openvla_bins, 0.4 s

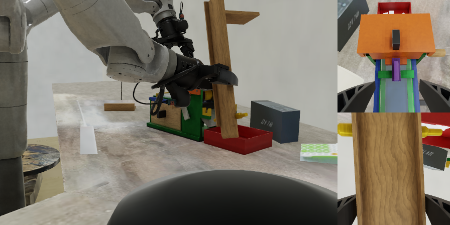R 127 -74 854, 82 19 54, -56 6 83, 70. L 46 -151 1183, 32 92 -22, -77 13 -62, 64. Camera 294, 0 -98 -19

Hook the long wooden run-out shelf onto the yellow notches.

133 120 133 160 168 159 160 128 128 128 128 128 128 185
